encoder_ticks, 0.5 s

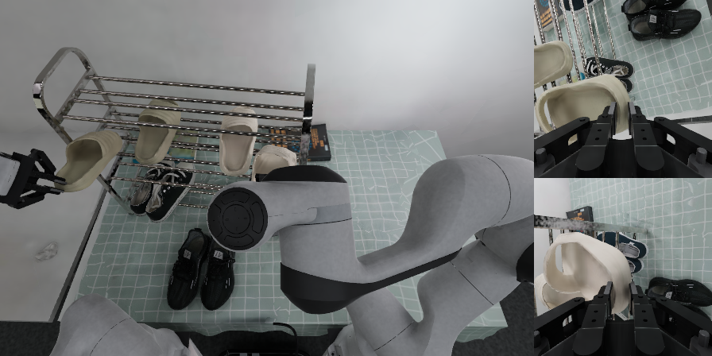R joints 121 -53 -27 -129 -53 72 143, 235 -29 502, 51 -8 -86, -85 7 -52, 17. L joints -36 -73 37 -134 29 91 56, 308 448 491, 34 -21 -92, -86 32 -39, 12. Camera -84 -36 1091, 55 0 -83, -2 -100 -1
3427,1442,1739,575,1446,2864,3673,17,1643,1217,2473,525,2378,3088,2690,12

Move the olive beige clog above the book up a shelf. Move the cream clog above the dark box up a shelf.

3398,1406,1707,474,1329,2917,3678,0,1637,1191,2537,436,2452,3251,2686,0
